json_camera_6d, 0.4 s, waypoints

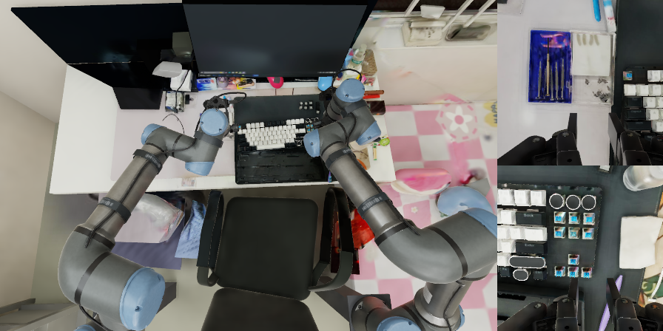R 307 -139 1125, 1 27 96, 99 -14 3, 28. L -104 -133 1083, -3 -4 100, 100 -9 2, 31. Camera 1156, 0 -24 -97
{"right": {"position": [0.307, -0.139, 1.125], "rotation": [-0.142, -0.952, 0.272, 0.990, -0.139, 0.033], "gripper": 0.028}, "left": {"position": [-0.104, -0.133, 1.083], "rotation": [-0.084, -0.995, -0.043, 0.996, -0.085, 0.021], "gripper": 0.031}}

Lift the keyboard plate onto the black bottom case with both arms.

{"right": {"position": [0.284, -0.137, 1.141], "rotation": [-0.096, -0.967, 0.237, 0.995, -0.093, 0.021], "gripper": 0.028}, "left": {"position": [-0.039, -0.166, 1.154], "rotation": [-0.096, -0.995, -0.016, 0.995, -0.096, 0.023], "gripper": 0.025}}
